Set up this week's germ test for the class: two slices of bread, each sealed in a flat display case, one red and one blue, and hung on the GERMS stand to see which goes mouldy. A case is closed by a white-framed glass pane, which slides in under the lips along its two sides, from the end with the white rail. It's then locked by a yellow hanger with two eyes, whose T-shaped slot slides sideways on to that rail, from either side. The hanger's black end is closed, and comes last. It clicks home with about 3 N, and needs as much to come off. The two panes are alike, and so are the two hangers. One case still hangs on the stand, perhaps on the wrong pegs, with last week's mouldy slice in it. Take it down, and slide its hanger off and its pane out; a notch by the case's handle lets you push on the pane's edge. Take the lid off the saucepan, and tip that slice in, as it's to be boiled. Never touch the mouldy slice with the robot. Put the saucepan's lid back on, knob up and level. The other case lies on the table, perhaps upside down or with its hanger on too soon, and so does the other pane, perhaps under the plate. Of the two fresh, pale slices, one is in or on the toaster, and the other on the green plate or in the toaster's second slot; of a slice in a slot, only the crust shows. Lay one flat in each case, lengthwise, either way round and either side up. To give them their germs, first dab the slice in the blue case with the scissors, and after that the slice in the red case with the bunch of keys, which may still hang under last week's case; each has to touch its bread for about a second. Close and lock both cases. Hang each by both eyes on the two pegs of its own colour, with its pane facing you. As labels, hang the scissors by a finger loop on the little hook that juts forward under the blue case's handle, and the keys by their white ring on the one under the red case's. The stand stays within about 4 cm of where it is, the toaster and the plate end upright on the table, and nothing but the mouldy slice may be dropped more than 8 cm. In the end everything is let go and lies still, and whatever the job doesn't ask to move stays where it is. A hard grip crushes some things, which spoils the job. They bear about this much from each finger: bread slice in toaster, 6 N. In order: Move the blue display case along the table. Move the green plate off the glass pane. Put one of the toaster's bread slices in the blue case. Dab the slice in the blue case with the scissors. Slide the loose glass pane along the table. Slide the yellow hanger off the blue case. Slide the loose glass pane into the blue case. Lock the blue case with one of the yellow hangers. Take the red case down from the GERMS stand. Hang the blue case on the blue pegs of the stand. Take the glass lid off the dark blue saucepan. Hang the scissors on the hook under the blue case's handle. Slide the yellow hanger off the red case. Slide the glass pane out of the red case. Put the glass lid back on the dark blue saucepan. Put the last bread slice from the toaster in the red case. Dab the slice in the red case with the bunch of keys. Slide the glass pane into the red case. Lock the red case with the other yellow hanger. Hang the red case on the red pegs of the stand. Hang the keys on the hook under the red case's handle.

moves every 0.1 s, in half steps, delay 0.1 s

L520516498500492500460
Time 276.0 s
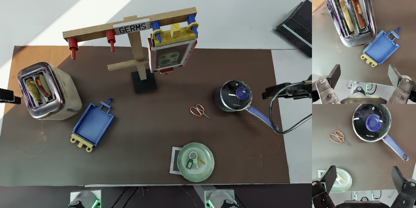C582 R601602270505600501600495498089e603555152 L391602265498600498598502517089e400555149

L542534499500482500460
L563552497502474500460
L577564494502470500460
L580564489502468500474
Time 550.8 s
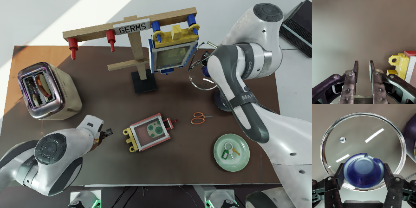C582 R570657314499600499576500435064e589587196 L441671236500600499593500538024e395554138

R484570518502508496490
R488552517504508498490
R493550513504508498490
R497544510506508499490
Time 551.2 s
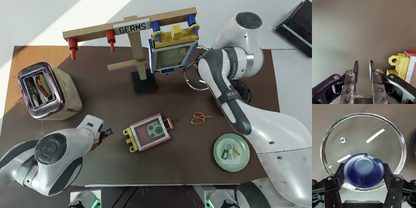C582 R568668316499600497576499435064e588593200 L441671236500600499593500538024e395554138

R497540506506506499490
R498536502506506499490
R498526500504506498490
R498520500504506498490
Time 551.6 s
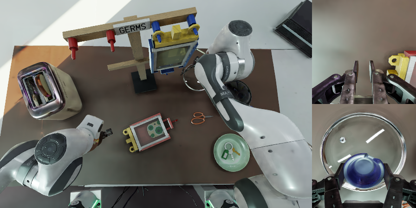C582 R568676317499600498576499435064e587595201 L441671236500600499593500538024e395554138

R498514500504506498490
R498512502506506499490
R498510502506506499490
R498510500506506499490
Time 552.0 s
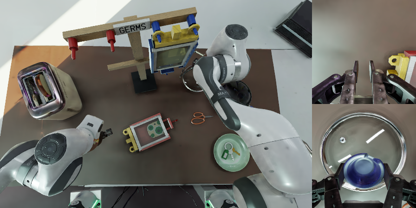C582 R568679317499600497576499435064e587596201 L441671236500600499593500538024e395554138

R498510500504506498490
R498508500504506498490
R498504500504506498490
R498504500504506498490
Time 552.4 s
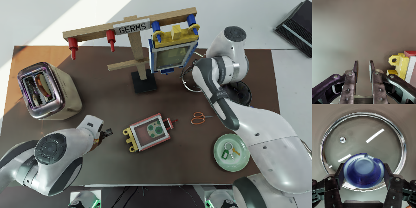C582 R568681317499600498576499435064e587596201 L441671236500600500593500538024e395554138

R498502500504506498490
R498502500504506498490
R498502500504506498490
R498502496502506498490
R501500492
R503500492
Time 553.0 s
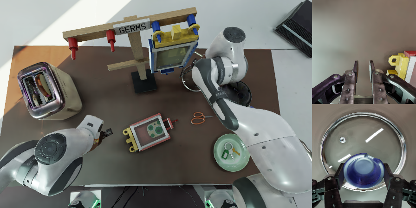C582 R567681318499600499575500433064e587596201 L441671236500600500593500538024e395554138

R503500492
R503500492
R503500494
R504500496
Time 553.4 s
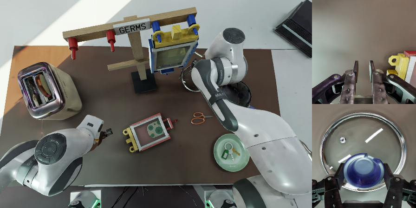C582 R567681317500600500574500432064e586595201 L441671236500600500593500538024e395554138

R504500496
R504500498
R504500498
R504500498500498500518
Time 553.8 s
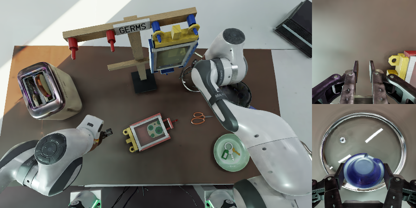C582 R567681317500600500574500432064e586594200 L441671236500600500593500538024e395554138

R504500498500498500518
R504500498500498500518
R502498500500498500512
R499492506
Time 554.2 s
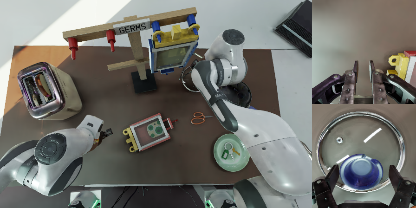C582 R568683316500600499573499432082e586594200 L441671236500600500593500538024e395554138

R497490508
R497490508
R497494506
R497496506
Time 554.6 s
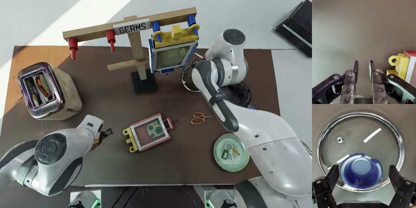C582 R568682316500600499574500432082e586594200 L441671236500600500593500538024e395554138

R498500504
R498502504
R500474504
R500448504
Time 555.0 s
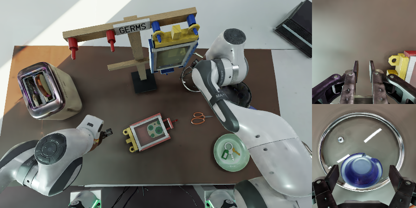C582 R568681316500600500574500433082e587593200 L441671236500600500593500538024e395554138

R501410490500504500500
R507382475498510500500
R514406443496522500500
R519440416496532498500
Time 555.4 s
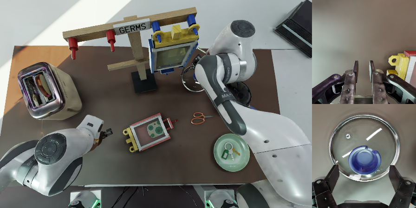C582 R567669317499600501574502432082e587590198 L441671236500600500593500538024e395554138

R519480401494536497500
R520506388494538497500
R521516384498540498500
R522518390498538498500
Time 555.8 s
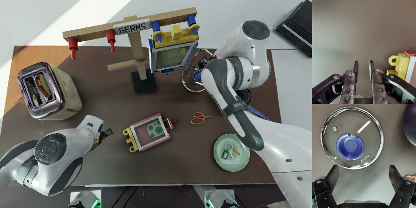C582 R569663306499600500562501422082e588579189 L441671236500600500593500538024e395554138

R525516384498540498500
R525512382500540498500
R524510390500538498500
R526514390500538496500
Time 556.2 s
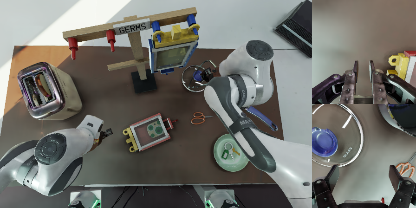C582 R572666291498600499545500411082e590569178 L441671236500600500593500538024e395554138

R528518390502538496500
R530522395502538496500
R531530399502536496500
R530532407502534496500
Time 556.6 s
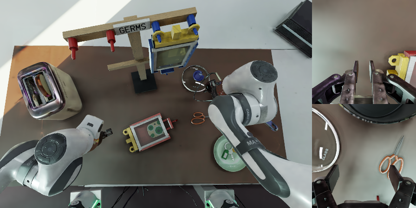C582 R575669279498600499531499405082e593563169 L441671236500600500593500538024e395554138

R529530419502530496500
R526526430502526496500
R518516450502518496500
R514510459502516496500
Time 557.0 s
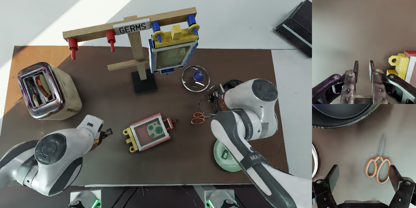C582 R578674268499600498518499402082e595559162 L441671236500600500593500538024e395554138

R514508467502514496500
R513506471504514496500
R513506473504512496500
R513504475504512496500
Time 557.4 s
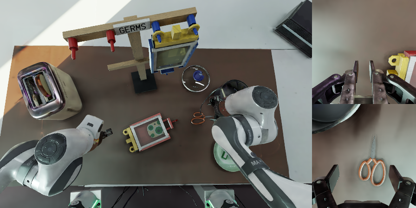C582 R580677264498600498513499401082e597558160 L441671236500600500593500538024e395554138

R513502475502512496500
R513502475502512496500
R510500479502510496500
R508498483504508496500
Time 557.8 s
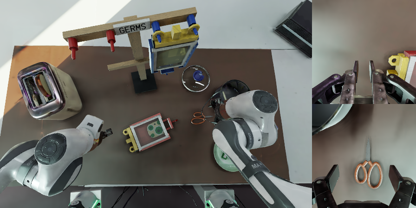C582 R581678261498600498509498400082e597557159 L441671236500600500593500538024e395554138

R507496489504506496500
R505494490504506496500
R505492492502506496500
R505492494502506496500
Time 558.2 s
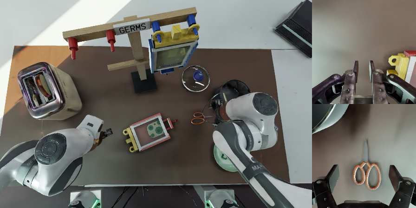C582 R581679260498600499508499400082e598557158 L441671236500600500593500538024e395554138

R505492494502504496500
R505494494
R502496496
R502498498
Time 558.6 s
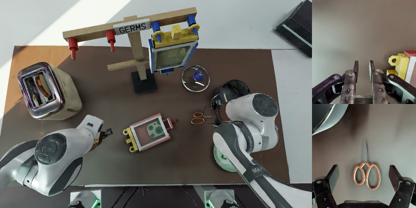C582 R581678260500600499507499400082e598557157 L441671236500600500593500538024e395554138

hold
hold
hold
hold
R500522502500500500460
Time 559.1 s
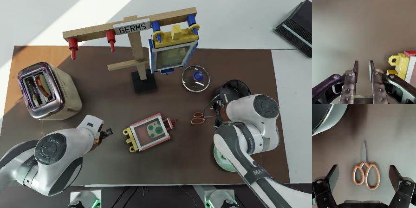C582 R582678260500600500506500400082e598557156 L441671236500600500593500538024e395554138

R500538502500498500460
R500540502500498500460
R500544504498498500473
R497544508498498500489
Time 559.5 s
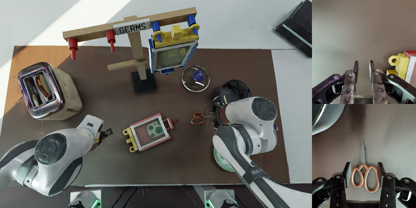C582 R582681259500600501506501400043e598557156 L441671236500600500593500538024e395554138

R497538510
R497538512
R497536512
R495534511
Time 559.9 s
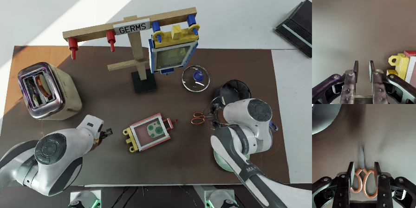C582 R582684258500600501506501400036e597557158 L441671236500600500593500538024e395554138

R495534511
R495536511
R493536509
R493532509
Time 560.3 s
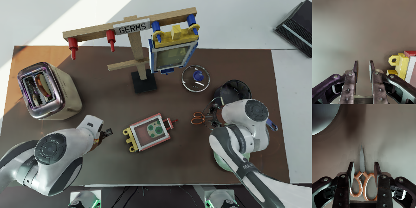C582 R583687259501600501506501400036e597558159 L441671236500600500593500538024e395554138

R493526509
R493520511
R491516511
R491516511
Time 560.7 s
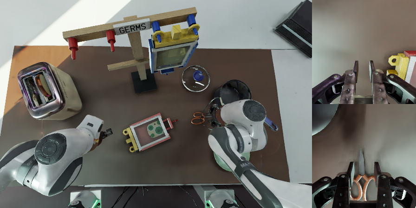C582 R583689258502600501506501400036e596558160 L441671236500600500593500538024e395554138

R491514511
R493512511
R495506510
R497500508
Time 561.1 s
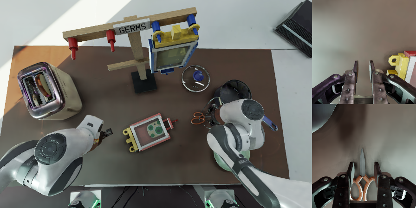C582 R582691259500600500507500400036e595559162 L441671236500600500593500538024e395554138

R500498504
R502496500
R502496496
R504496496
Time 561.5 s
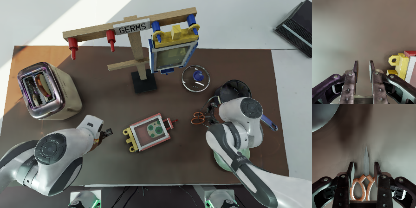C582 R581691260500600500507500400036e595560163 L441671236500600500593500538024e395554138

R503498494
R503498494
R501498494
R501498494
R501496494
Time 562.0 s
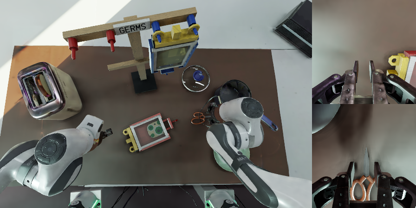C582 R582691260500600500507500400036e595560163 L441671236500600500593500538024e395554138

R501496494
R501498494500500500464
R500496496500500500464
R500496496500500500466
R501498494500500500484
